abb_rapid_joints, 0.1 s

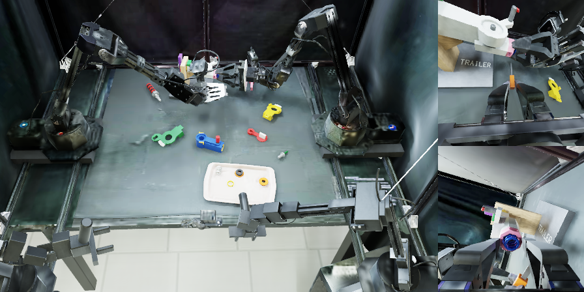R joints -45 31 41 -32 -74 83, 252 -50 96, 23 97 -3, 27 -9 -96, 30. L joints 5 29 14 82 43 -145, 180 -29 69, 71 -41 -57, -23 -90 37, 9. Camera -883 -16 1017, 65 -2 -76, -2 -100 0
T_ROB_R: MoveAbsJ [-45.2,30.9,41.3,-32.5,-74.1,82.7], vmax, fine, tool0;
T_ROB_R: g_MoveTo 30.2;
T_ROB_L: MoveAbsJ [4.5,28.7,14.5,82.0,43.2,-144.6], vmax, fine, tool0;
T_ROB_L: g_MoveTo 9.1;

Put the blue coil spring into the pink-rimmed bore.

T_ROB_R: MoveAbsJ [-46.3,30.2,43.1,-33.5,-74.7,82.6], vmax, fine, tool0;
T_ROB_R: g_MoveTo 30.9;
T_ROB_L: g_MoveTo 0.0;
